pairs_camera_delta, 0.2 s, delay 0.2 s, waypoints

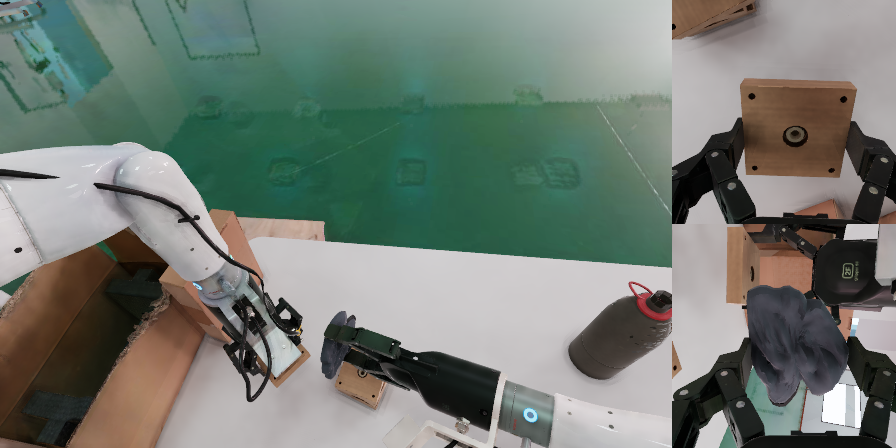R 2 189 550, -84 -12 53, -31 -69 -65, 73. L -102 241 636, 21 68 70, -72 59 -35, 79. Camera 712, -12 -65 -75

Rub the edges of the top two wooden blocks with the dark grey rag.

R: position x=+1 y=+0 z=+1 rotation rx=-0.1 ry=+0.3 rz=-0.4 grip=-41 | L: position x=+17 y=-27 z=-51 rotation rx=-6.5 ry=-8.4 rz=-14.2 grip=-41
